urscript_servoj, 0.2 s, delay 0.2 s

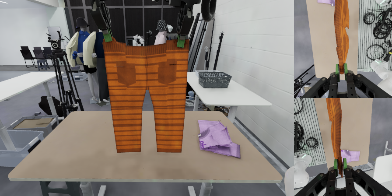R joints 76 -16 -28 -78 -12 75 -44, 374 -139 538, 17 8 -98, 99 -3 17, 13. L joints -45 -11 4 -74 2 77 48, 367 106 558, 18 -16 -97, -98 -4 -18, 11. Camera -158 -32 563, 92 2 -40, 1 -100 -1
servoj([1.3241, -0.2711, -0.4910, -1.3616, -0.2095, 1.3054, -0.7628]) # right
rq_move(216) # right
servoj([-0.7804, -0.1896, 0.0668, -1.2865, 0.0270, 1.3450, 0.8449]) # left
rq_move(219) # left

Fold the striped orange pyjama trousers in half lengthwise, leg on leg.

servoj([1.3273, -0.3217, -0.4284, -1.3850, -0.1567, 1.2064, -0.6768]) # right
rq_move(254) # right
servoj([-0.7891, -0.2447, 0.0391, -1.3172, -0.0417, 1.2582, 0.7762]) # left
rq_move(255) # left
